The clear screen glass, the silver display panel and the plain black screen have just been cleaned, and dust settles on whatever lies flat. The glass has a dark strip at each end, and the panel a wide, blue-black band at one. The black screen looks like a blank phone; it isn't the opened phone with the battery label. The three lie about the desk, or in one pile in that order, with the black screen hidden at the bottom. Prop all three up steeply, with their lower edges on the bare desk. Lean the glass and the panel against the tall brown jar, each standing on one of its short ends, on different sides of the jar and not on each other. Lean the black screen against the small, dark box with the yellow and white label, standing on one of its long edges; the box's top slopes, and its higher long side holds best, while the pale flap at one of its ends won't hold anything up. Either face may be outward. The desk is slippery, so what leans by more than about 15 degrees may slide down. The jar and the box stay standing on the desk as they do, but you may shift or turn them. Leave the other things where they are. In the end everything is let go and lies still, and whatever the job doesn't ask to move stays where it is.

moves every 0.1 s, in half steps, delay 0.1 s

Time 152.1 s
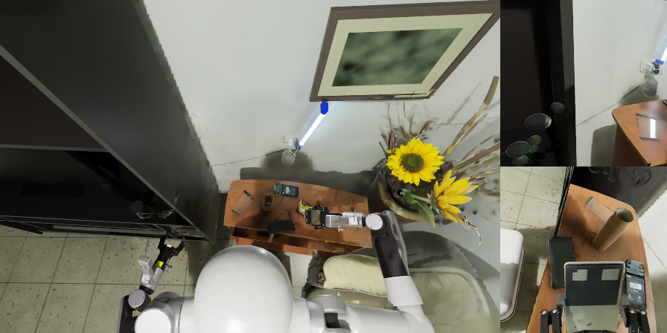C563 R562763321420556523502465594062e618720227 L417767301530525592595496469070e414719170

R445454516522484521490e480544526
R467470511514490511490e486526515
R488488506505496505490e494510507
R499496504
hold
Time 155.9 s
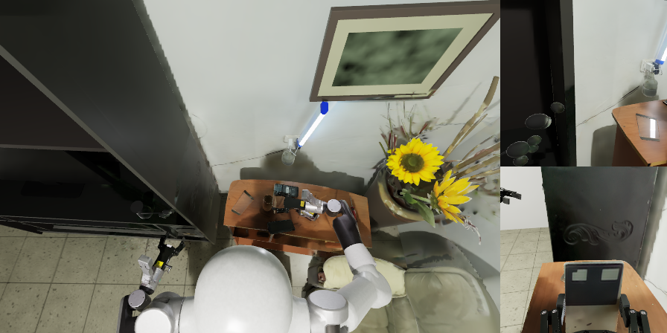C563 R526775342403515520520501598063e602739256 L417767301530525592595496469070e414719170

R500500500500500500506
hold
hold
hold
R517482496
R533462491
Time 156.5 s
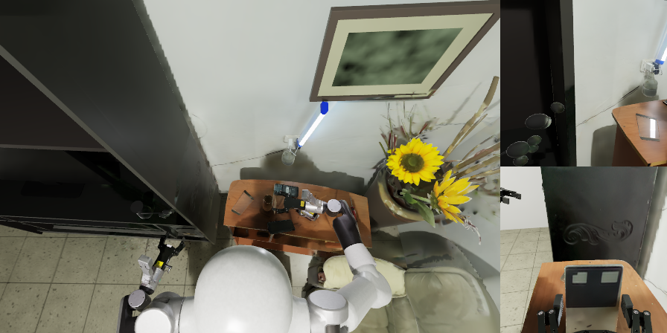C563 R526775342403515520520501598069e603738255 L417767301530525592595496469070e414719170

R536462486500496484500
R525472481499492467500
R519472482501490461500
R517474481501488461500
R516476485501488461500e528442511
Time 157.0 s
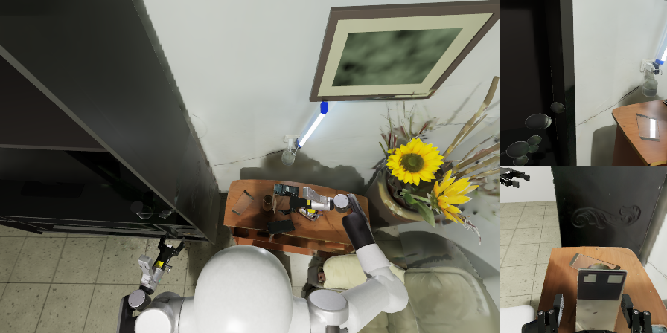C563 R532768338408536514514499599069e610729253 L417767301530525592595496469070e414719170

R513476487501490461500e521444515
R512480491501490461500
R510480492501488461500
R507484495503488462500
R502484498502488464500
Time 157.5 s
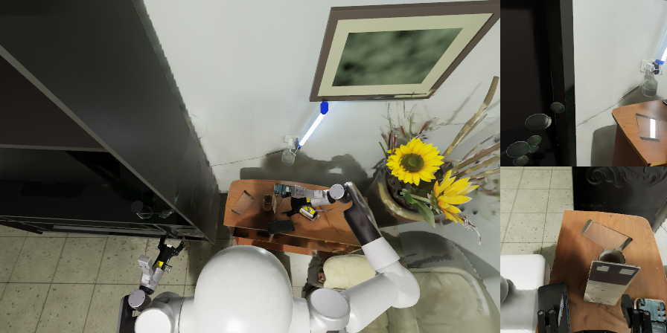C563 R536765334425566505504497600069e614719257 L417767301530525592595496469070e414719170

R496488499501492480500
R494490501e502484511
Re504486501
R504498501
hold
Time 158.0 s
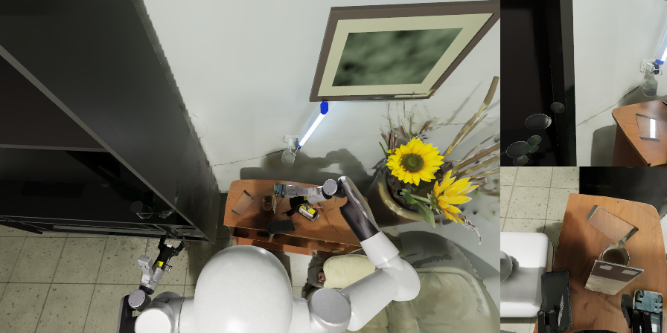C563 R535763334434575502499497600069e613715261 L417767301530525592595496469070e414719170

hold
hold
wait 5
R499518494499500496500e498504500
R496562472496496481500e493514503
R492612447492492465500e488524506
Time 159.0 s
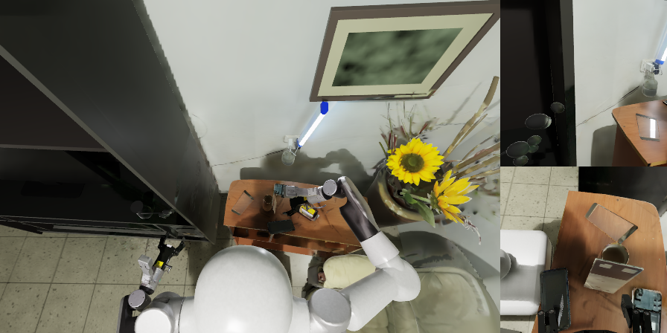C563 R536766333437578502499496600069e613716261 L417767301530525592595496469070e414719170

R484630429493488459500e482534508
R484622427497486460500e480536506
R484596437499486469500e483532504
R485560458500490482500e487522503
R488524481501496494500e494512501
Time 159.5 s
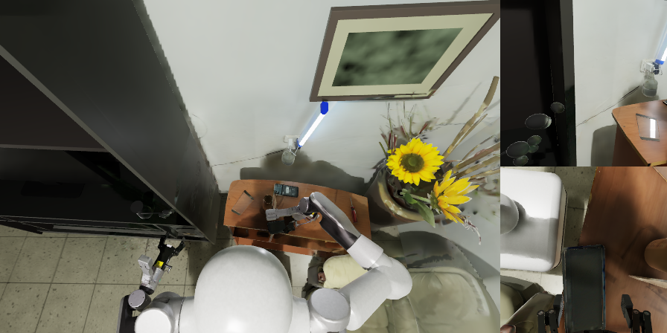C563 R535793319465594496489500599069e610722262 L417767301530525592595496469070e414719170

R493506494
hold
hold
hold
R498504500500500500495
R498508500500498500495
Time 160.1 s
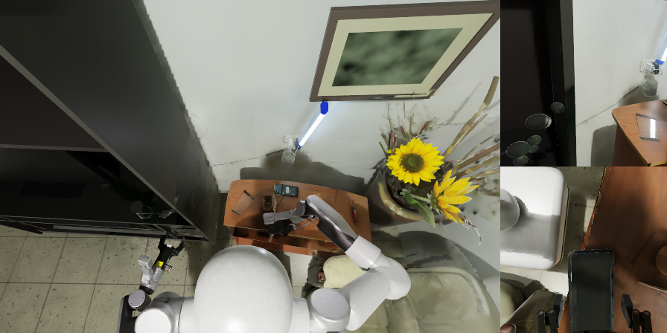C563 R534795318466594496488500599068e609723262 L417767301530525592595496469070e414719170

R498510500
R500510500e502486511
R500508498e504482511
R507506504
R505508503500498498500
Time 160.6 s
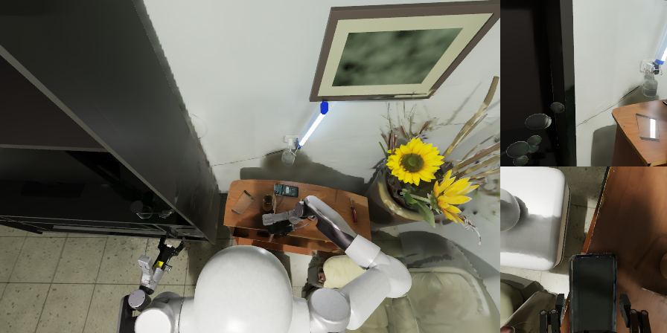C563 R533797317466594496487500599065e609722264 L417767301530525592595496469070e414719170

R504510501
R500510500
R500508500e500488508
R500508500e502486509
R505506505
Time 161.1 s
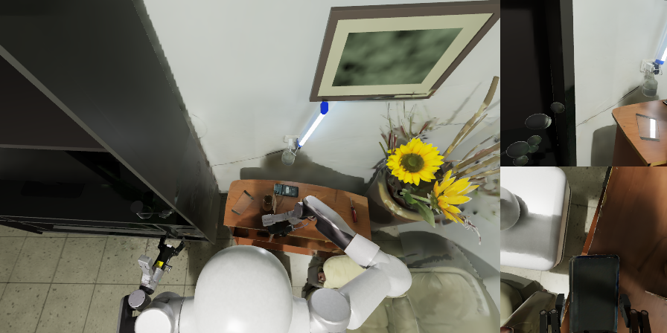C563 R533799317466594495486500599065e609721265 L417767301530525592595496469070e414719170

R505508503
R504508501
R502508500
R502510500
R500508498
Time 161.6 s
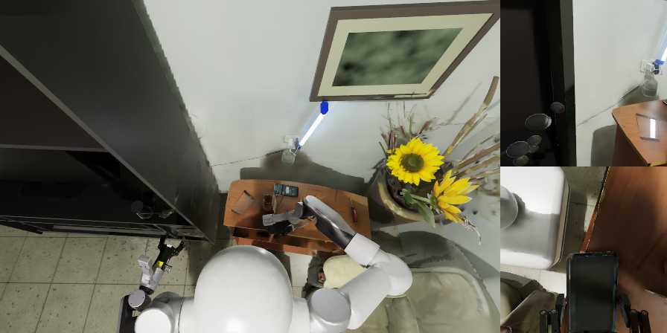C563 R533800318467594496486500599065e609720265 L417767301530525592595496469070e414719170

R500508498e501490506
R500510500e500488508
R505508503
R500500500
R500500500500500500500
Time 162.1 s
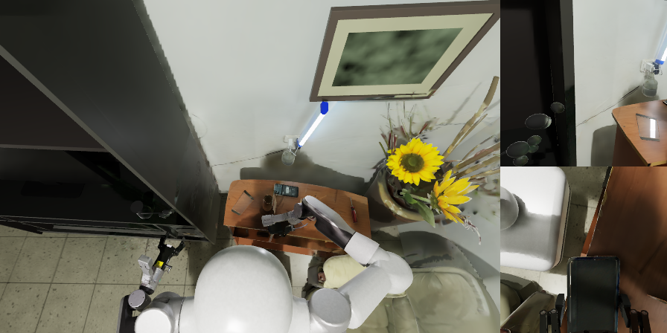C563 R532801317466594495486500599065e609719266 L417767301530525592595496469070e414719170

hold
hold
R502502500500500500484
R502500500500500500484
R502502500500500500489
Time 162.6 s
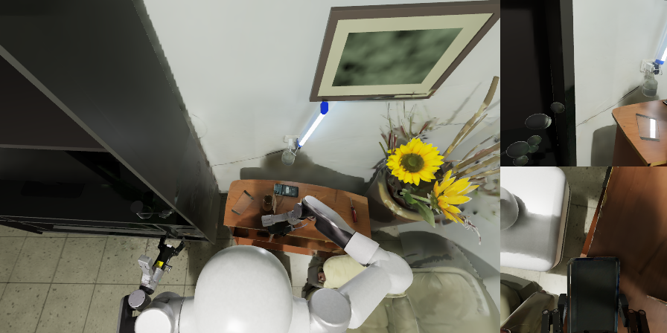C563 R532801317466594495485500599058e609719266 L417767301530525592595496469070e414719170

R502502500500500500492
R502502500500500500492
R502502500500500500492
R502488500
R502474500
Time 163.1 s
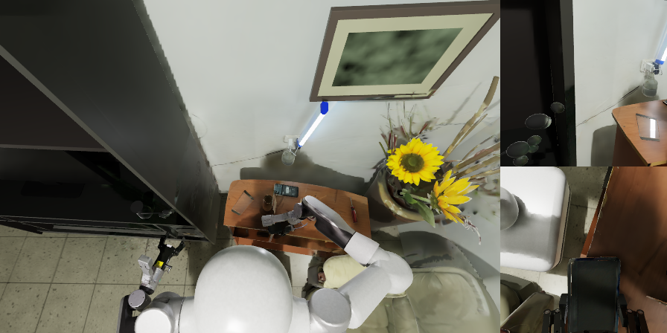C563 R532801317466594495485500599057e610719265 L417767301530525592595496469070e414719170

R527448508511512496490
R551432520522524495490
R559434520526528494490
R552444514526528494490
R536460506526528494490
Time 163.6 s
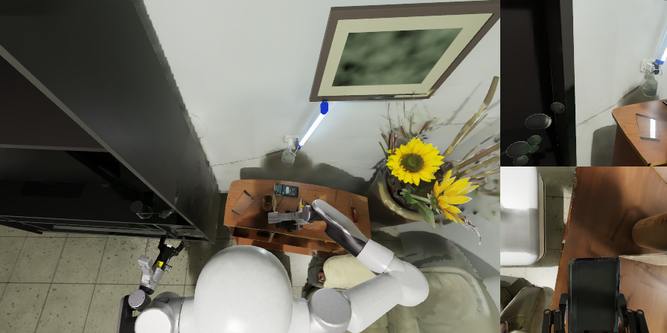C563 R541788321470594514501485599057e616712258 L417767301530525592595496469070e414719170

R526472502526528494490
R512488494513516497490
R504498493
hold
hold
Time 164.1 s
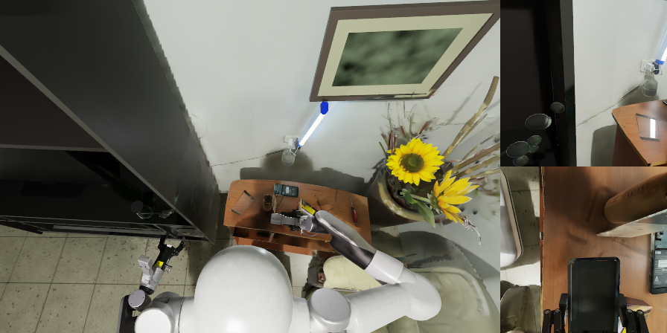C563 R546784322477592531515472595057e619709250 L417767301530525592595496469070e414719170

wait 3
R509504504509508498490
R519510508517518496490
R515512497511514496490
R513514495509512496490
R517512506513514495490
R514514501511514496490
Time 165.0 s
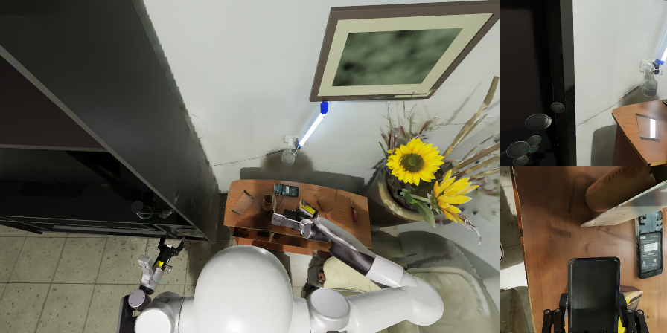C563 R550785324485588545525460588057e620710247 L417767301530525592595496469070e414719170

R513512499511512498490
R512512501511512498490
R515512499511512496490
R508510500509510498490
R502510498506508499490
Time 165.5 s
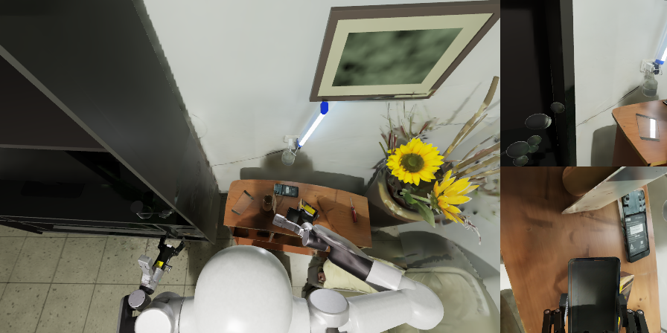C563 R554788326494583556534449579057e620712244 L417767301530525592595496469070e414719170

R504508501506508499490
R504508501506508499490
R504508501506506499490
R502508500506506499490
R502506500504506499490
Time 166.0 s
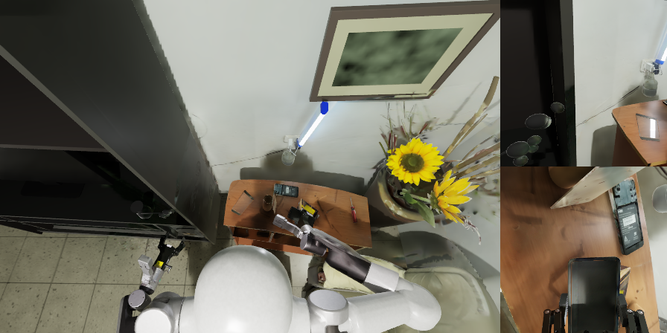C563 R556789327499579562539444573057e620714243 L417767301530525592595496469070e414719170

R500506498e499500506
R502504500504504501490e499500506
R506502508508506500490
R507506504507506497490
R504508501504506499490
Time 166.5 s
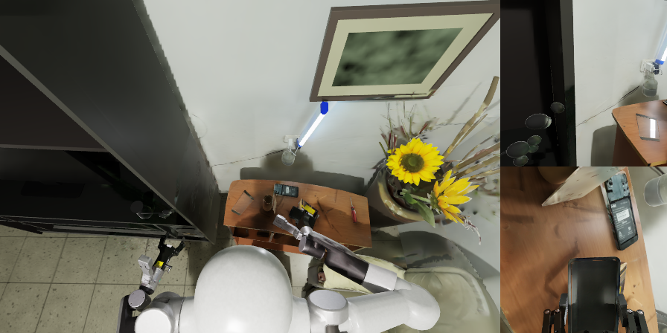C563 R558790327503576565542440568057e619716243 L417767301530525592595496469070e414719170

R504508501504508499490
R505508503506508499490
R503508503506506499490
R502506500e499500506
R498504500e500494508
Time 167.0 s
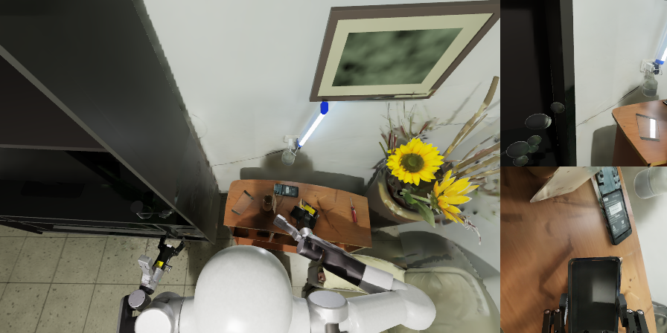C563 R559791327508572569545436563057e618719243 L417767301530525592595496469070e414719170

R501500504
R503498505
hold
hold
hold
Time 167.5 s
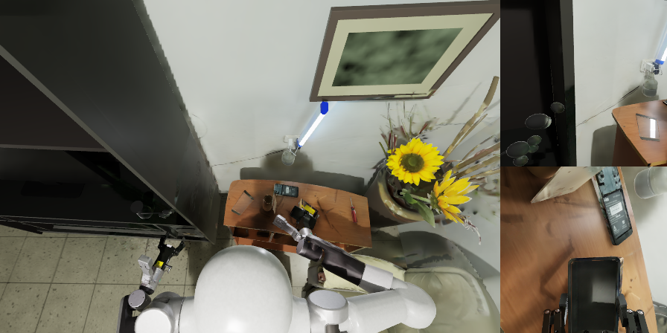C563 R559791328508572569545436562057e618718244 L417767301530525592595496469070e414719170

hold
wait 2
R500506500
R502510502
R502512502
R498512502
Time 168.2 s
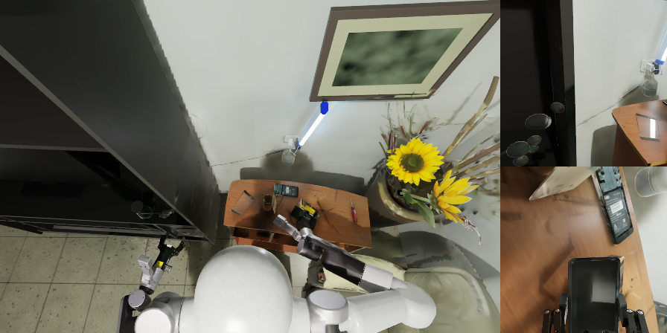C563 R560792328508572569545436562057e618718244 L417767301530525592595496469070e414719170

R498514502
R498514502
R498508502498500502514
R497502503497500503514
R501498506498500502511
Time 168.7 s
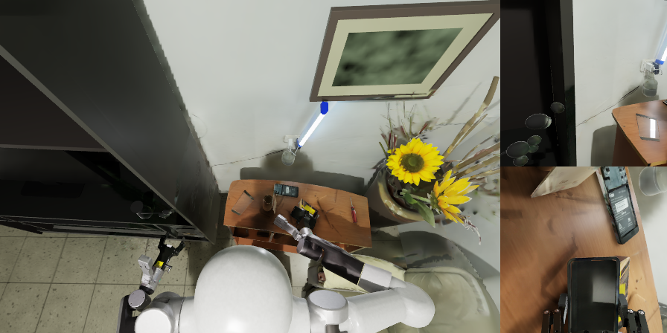C563 R560795328508573568545437563062e618719244 L417767301530525592595496469070e414719170

R503496507498500502500e504486511
R505496505e504484509
R506494510498500502500
R506498510495500503500
R508500510493500505500
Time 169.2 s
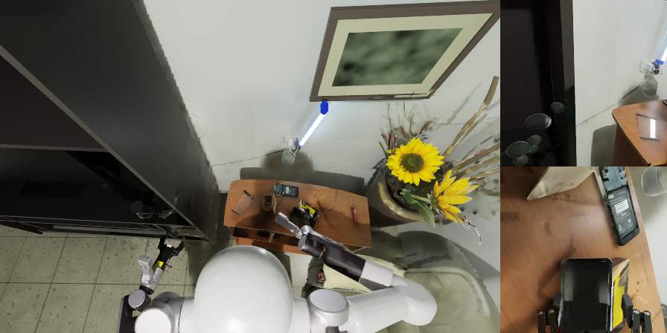C563 R560795330506575566546440565069e618716246 L417767301530525592595496469070e414719170

R508500510495500505500
R508498510495500505500
R506500508495500505500
R508498510495502503500
R505498507
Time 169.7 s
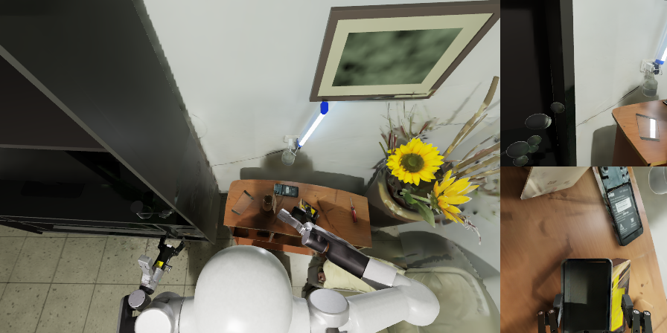C563 R562795331502579561549446568069e619714246 L417767301530525592595496469070e414719170

R505498507
R503500507498500502500
R504500509
R502498509
R503498507
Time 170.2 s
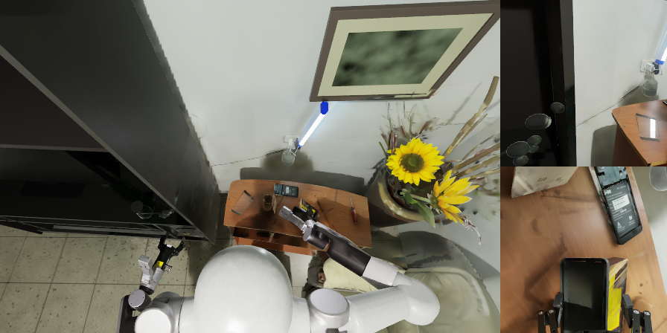C563 R563795333502580560550447569069e619713247 L417767301530525592595496469070e414719170

R503500507
R504500509
R503500507e501490506
Re501490506
R502496502
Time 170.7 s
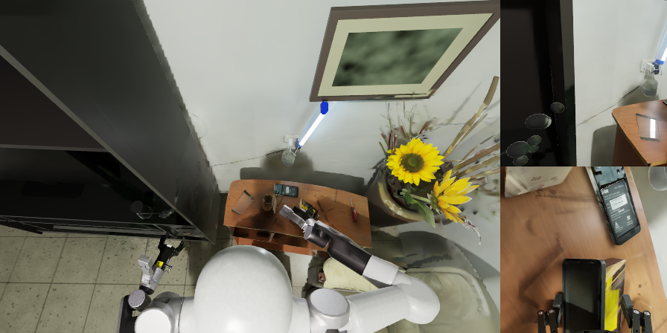C563 R564795334502580559550448569069e619713247 L417767301530525592595496469070e414719170

hold
hold
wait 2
R497482487
R498464473
R499454467
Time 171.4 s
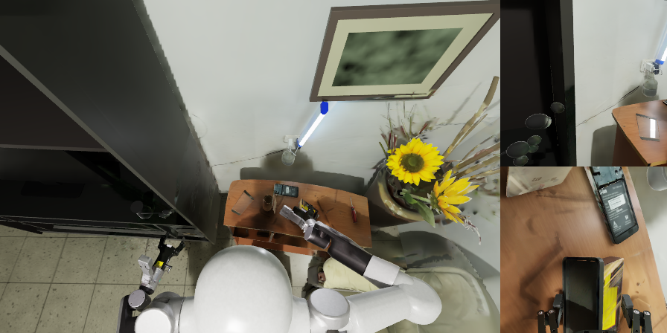C563 R564793332502580560550448569069e620710246 L417767301530525592595496469070e414719170

R501454467
R500450471499498514500
R500448475499496531500
R509446479500498535500
R511450478499498533500
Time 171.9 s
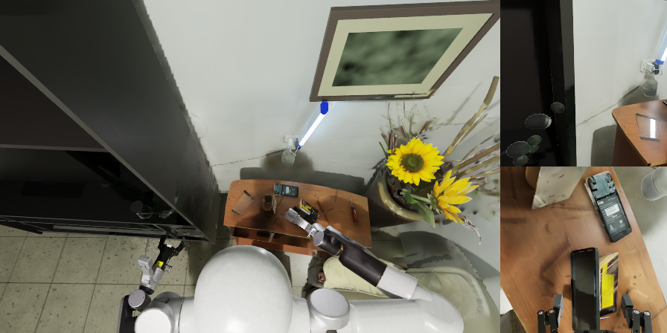C563 R562781325488580559556456571069e623698236 L417767301530525592595496469070e414719170

R508454481497498532500
R508458483497498532500
R511464488499500533500
R511470488498500534500
R509476488496498534500
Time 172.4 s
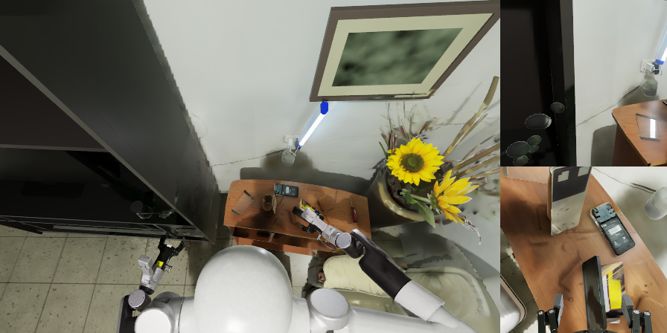C563 R561770320461573556564478573069e623684224 L417767301530525592595496469070e414719170

R510480490496498534500
R510486494498498534500
R507490495498498534500
R507500497498500518500
R504506499
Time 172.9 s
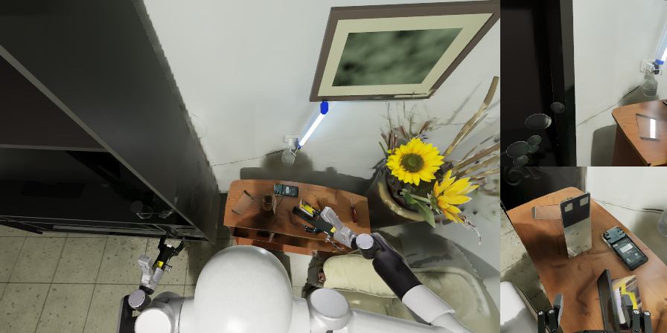C563 R562765318439558554566499575069e622681221 L417767301530525592595496469070e414719171

hold
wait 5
L509506504498502500500e501508504
L534522514494510499500e501528513
L570540526490518498500e502556529
L597552541486526497500e504578544
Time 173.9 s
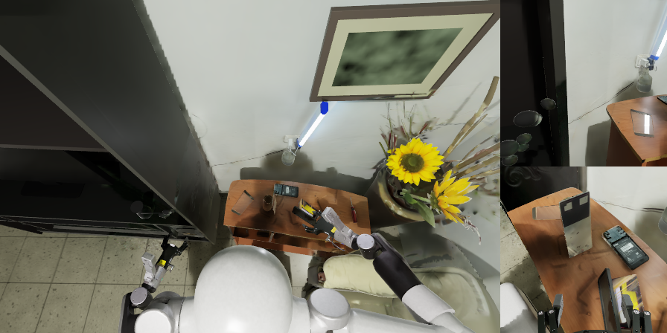C563 R562765318439558554566500575069e622681221 L422771303535528589594495465070e415723173

L618552550484532498500e504594563
L624546557485534501500e507598577
L626536560487534503500e506596590
L616524559486532507500e506586598
L600512558489528512500e506572598
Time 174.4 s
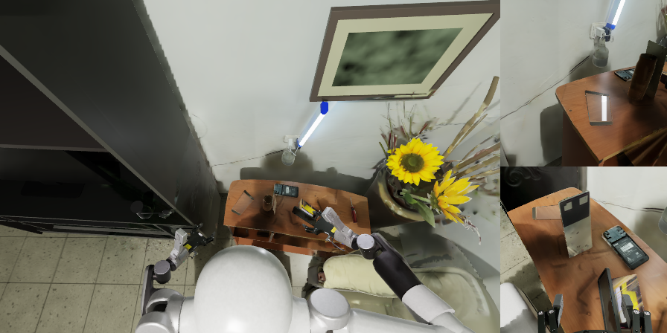C563 R562766318439558554566500575069e622681221 L451785314557544570580489441070e416744189

L579502551493522511500e506556590
L559496540494516509500e506540571
L533494526497508505500e504524546
L515492514e501510521
L503500503
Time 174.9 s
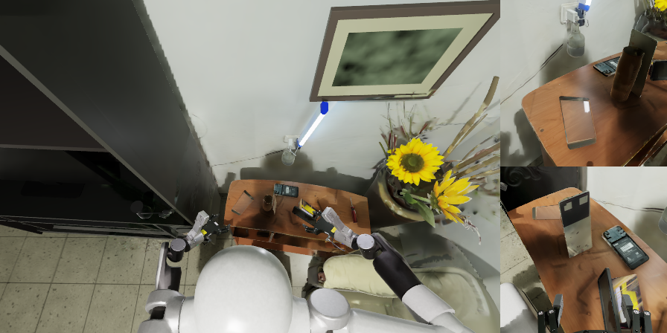C563 R562766318439558554566500575069e622681221 L466786323562552558572491431070e417755207

hold
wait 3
L507506514498498502500e503506515
L529522546493490503500e514522546
L558534579488484508500e529534587
L584538591486484515500e541538616
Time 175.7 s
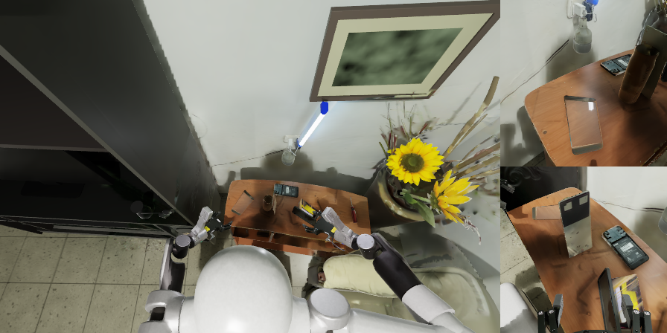C563 R562766318439558554566500575069e622681221 L469790329558557559576490436070e419758213

L589526588488490524500e543528627
L576512571494496527500e537516615
L550498549499498520500e525506578
L524496520500500508500e512502536
L507498504
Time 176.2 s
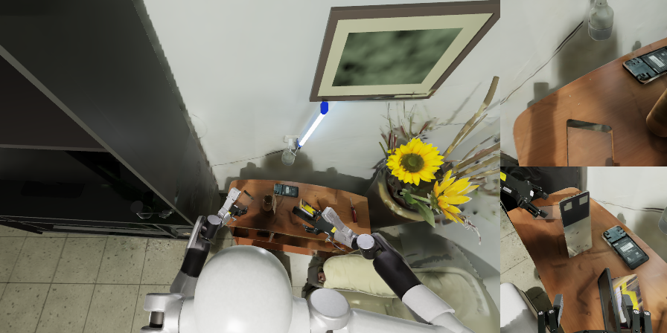C563 R562766318439558554566500575069e622681221 L484796345541570558582500443070e426763236

hold
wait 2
L502506498
L502510498
L502512498
L500514498
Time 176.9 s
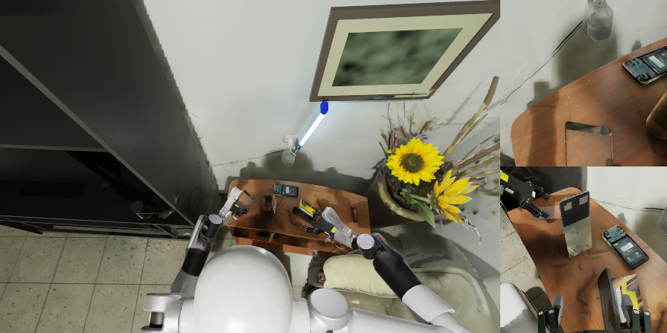C563 R562766318439558554566500575069e622681221 L485797346541570558582500443070e427763237

L501514496
L501514496
L501512496
L501512496
L500512498
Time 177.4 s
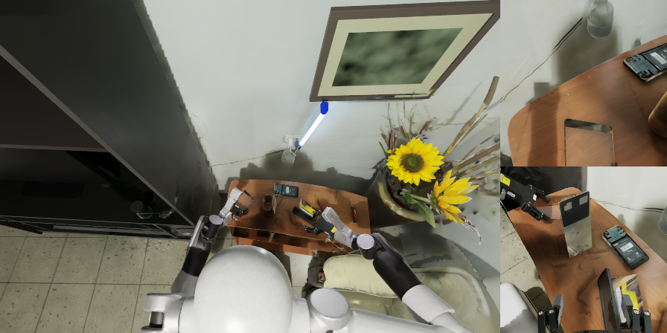C563 R562766318439558554566500575069e622681221 L485799346541570558582500443070e427763236

L500512498
L501512496
L501512496e491498502
L500500500
L500500500500500500500
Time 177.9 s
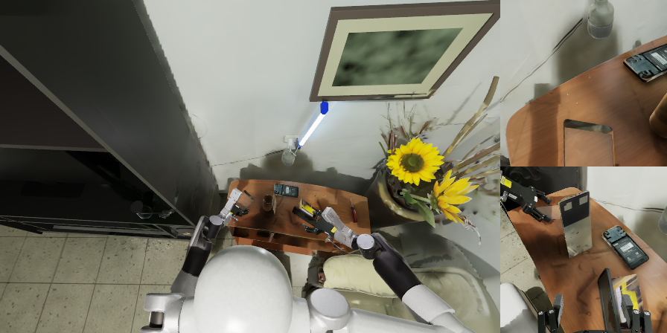C563 R562766318439558554566500575069e622681221 L485800346541570559582500443070e427763236

hold
hold
L500502498500500500482
L500502498500500500482
L500502498500500500487
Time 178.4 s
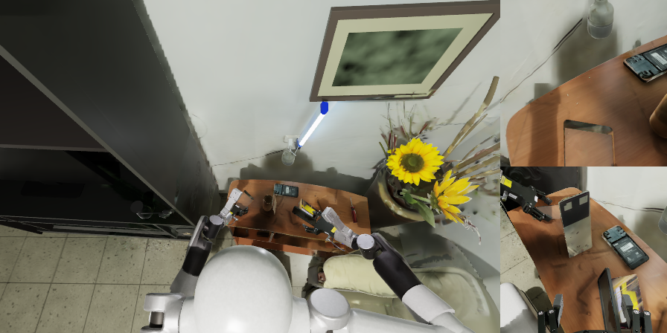C563 R562766318439558554566500575069e622681221 L486800346541569559582500443062e426763237

L498502498500500500493
L498502498500500500493
L500502498500500500492
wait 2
L498488500
L500474500
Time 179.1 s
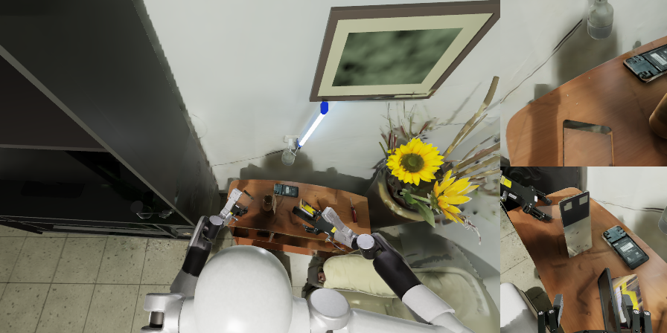C563 R562766318439558554566500575069e622681221 L485800346541569559582500443060e425763237

L501466496508512508490
L502466492517526514490
L498470491520530519490
L498472491520530519490
L500472492520530519490
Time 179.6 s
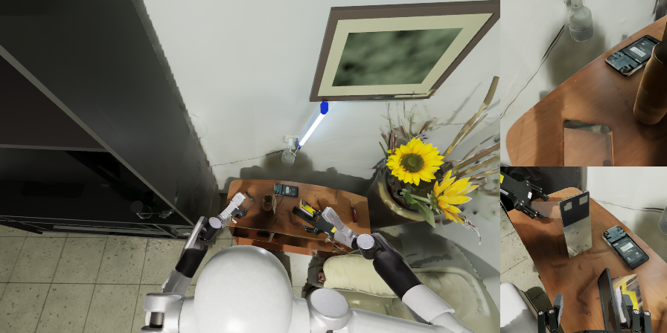C563 R562766318439558554566500575069e622681221 L486795343544569558571513431060e416760239

L498474491520530521490
L500472492522532519490
L502472492522532519490
L500476492520530519490
L500474492520530519490
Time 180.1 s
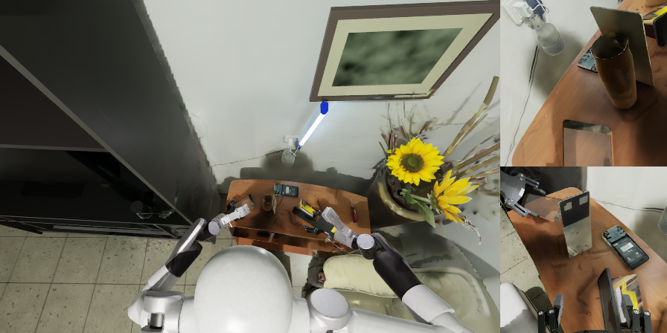C563 R562766318439558554566500575069e622681221 L486790339548567557546536419060e402754244

L499476494520530519490
L499476494520532519490
L499478494520532519490
L499478494520530519490
L501480494520530519490
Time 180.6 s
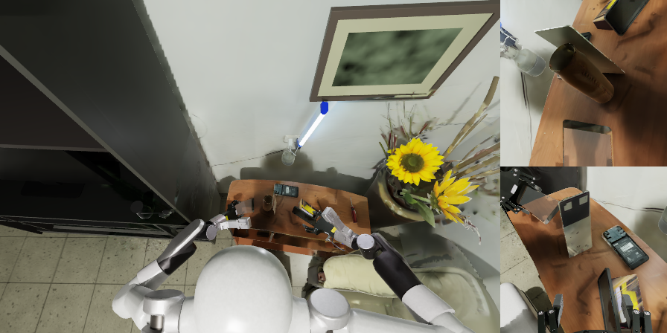C563 R562766318439558554566500575069e622681221 L486786336552566554516555418060e393746249

L501480494520530519490
L501480494520530519490
L501480494520532519490
L501482496520532519490
L498482498520530519490
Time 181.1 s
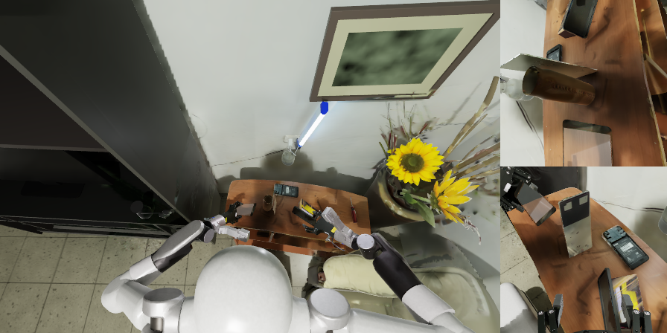C563 R562766318439558554566500575069e622681221 L486783334555567551484568428060e387739253

L501484496520530519490
L501484496520530519490
L501486496518530519490
L500486498518530519490
L500486500520530519490
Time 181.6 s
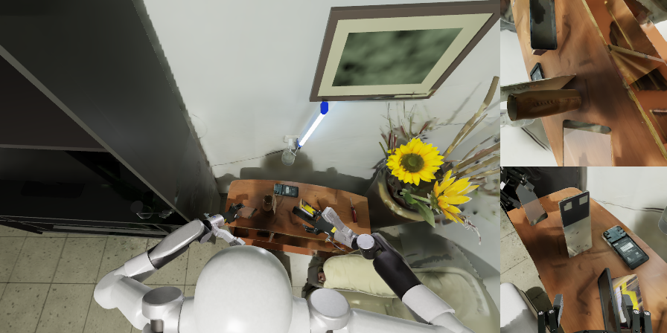C563 R562766318439558554566500575069e622681221 L486781332556568547455573448060e383733257

L500488500520530519490
L500490500520530519490
L500492502520530519490
L499494504511518513490
L499494504503504505490
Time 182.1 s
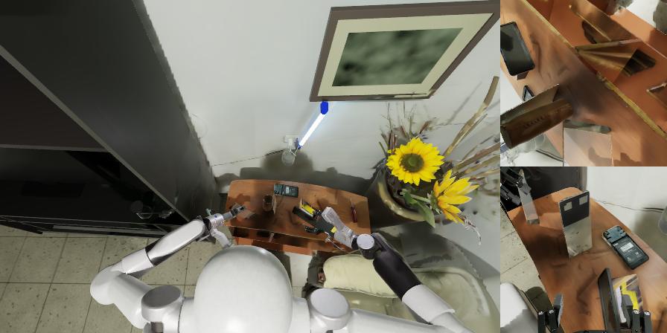C563 R562766318439558554566500575069e622681221 L486780331557570543433570474060e382729260

L501494504
L503494503
L504494501
L504494501
L502496500
hold
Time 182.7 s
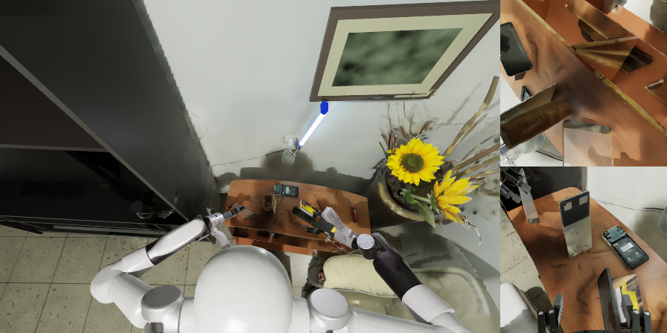C563 R562766318439558554566500575069e622681221 L486779332556571543432569475060e382729261

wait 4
L512496503506508501490e503500507
L541486507519526504490e514496530
L575480511536550514490e529492560
L595480507546570525490e542480584
L594488501550580534490e552464596
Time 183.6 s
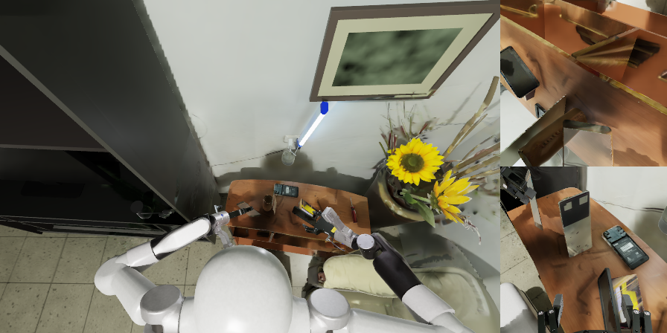C563 R562766318439558554566500575069e622681221 L496777332562568540425566506060e386727268

L570504498550580542490e554450596
L538518503545572547490e550442585
L510522510535556545490e542444565
L497514514521534532490e529460542
L498504510509514514490e514482518
